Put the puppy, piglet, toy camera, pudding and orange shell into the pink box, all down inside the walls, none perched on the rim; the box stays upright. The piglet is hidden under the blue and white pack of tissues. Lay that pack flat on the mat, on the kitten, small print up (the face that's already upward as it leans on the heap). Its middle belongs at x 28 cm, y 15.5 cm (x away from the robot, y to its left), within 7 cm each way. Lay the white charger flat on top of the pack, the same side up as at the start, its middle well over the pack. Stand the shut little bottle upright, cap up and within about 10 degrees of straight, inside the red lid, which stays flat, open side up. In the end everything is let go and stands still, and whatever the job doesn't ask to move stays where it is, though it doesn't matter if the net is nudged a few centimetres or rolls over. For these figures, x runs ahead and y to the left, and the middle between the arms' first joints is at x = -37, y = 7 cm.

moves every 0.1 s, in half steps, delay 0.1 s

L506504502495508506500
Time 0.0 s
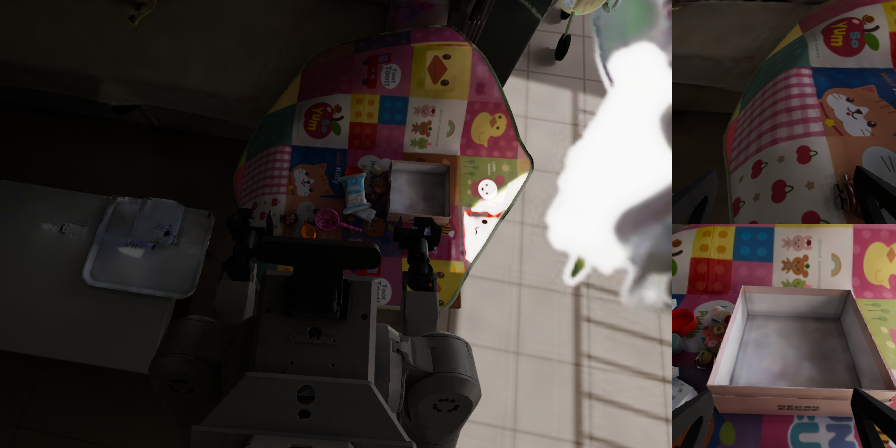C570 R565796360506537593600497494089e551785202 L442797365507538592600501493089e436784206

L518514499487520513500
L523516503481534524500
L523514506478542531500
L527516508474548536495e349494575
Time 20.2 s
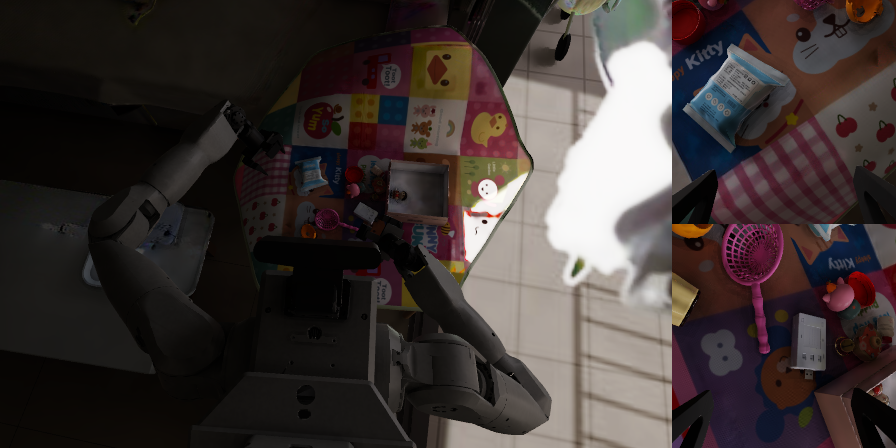C570 R530802350460573556540459582090e614772232 L453795405550584477445510417089e377733322

R440514483479420440500e545462698 L429488490478456473500
R437516483477414436500e525466711 L429490487478456473500
R432516482476408430500e505470723 L439494490482464481500
R429518480474402426500e484472734 L449498488486474486500
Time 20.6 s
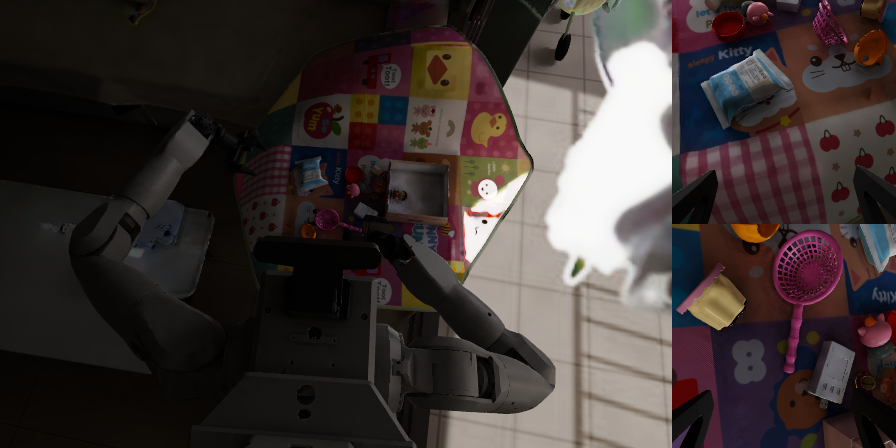C570 R522804348460582541513461591090e618770247 L442792403571568483473504404089e368734313

R423518478473396421500e464472746 L472498493493486492500
R420518478473390418500e444470759 L490496500498494496500
R418518479472384412500e424466771 L499496502
R415516479473380408500e406458782 L500494503
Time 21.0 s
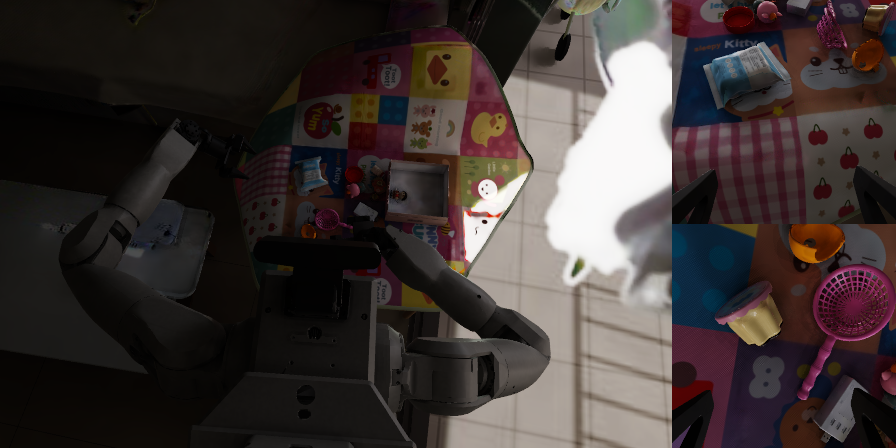C570 R514806345463590525485468593090e617769262 L436793401575564486482500402089e364734308

R424514483475384409500e402448777 L500496503
R433512488478388411500e399438771 L500494503
R451508494483402418500e411438740 L500496503
R468502502488416427500e422440706 L500496503
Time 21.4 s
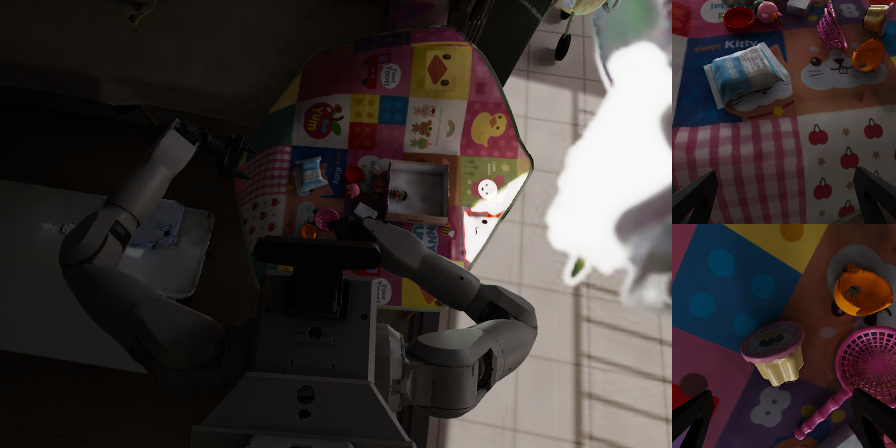C570 R505808341472596509456479588090e612769279 L436793401575564486483500402089e364734308

R483498509493432438500e435446673
R492496514497446449500e447452639
R498492519500460462500e460460606
R501490521501474473500e472470572
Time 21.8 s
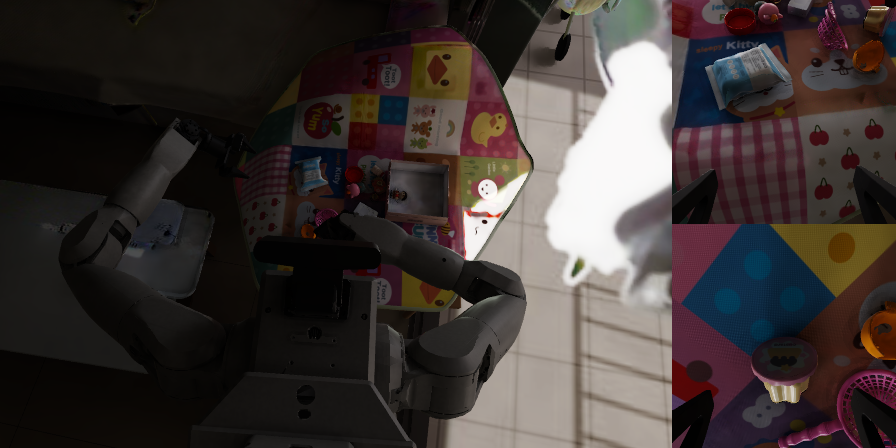C570 R502810339491600499433494574090e606765295 L436793402575564487483500402089e364733308

R498488522503490487500e483484540
R496492515
hold
hold
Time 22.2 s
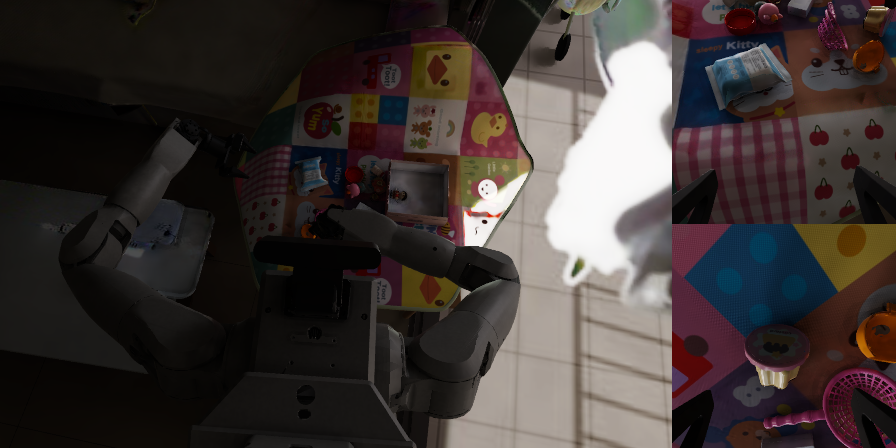C570 R501807342499600500427500568090e602762303 L436793402575564487483500402089e364733308

hold
R506526502
R510548503
R511564499e510494497
R508566493e508492503
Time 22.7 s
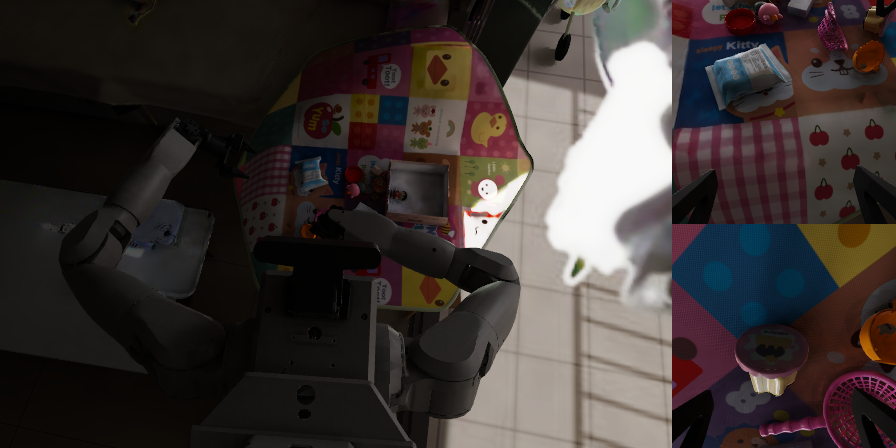C570 R502813343499600501427499568090e602762302 L436793402575564487483500402089e364733308

R507544501
R503522515
R499514507
R499514502e503488512
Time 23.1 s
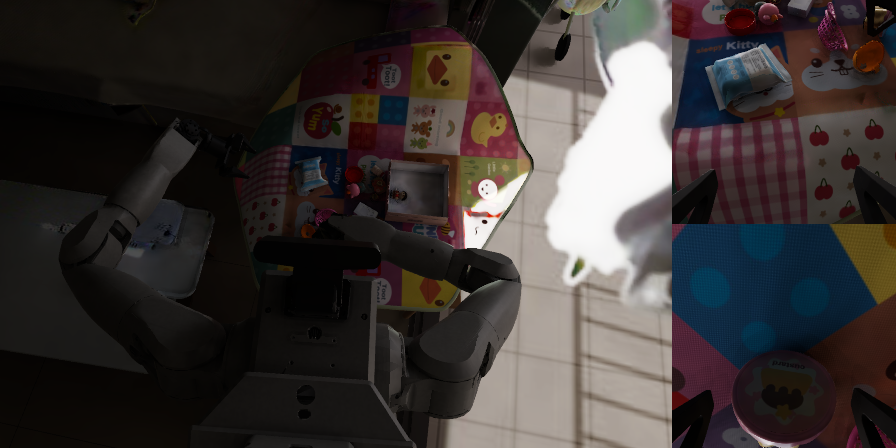C570 R503822342500600499427500568090e603762302 L436793402575564487483500402089e364733308

R499506502502498501460e504486514
R503500502500500500460
R501492511502502501460
R501496506500500500460
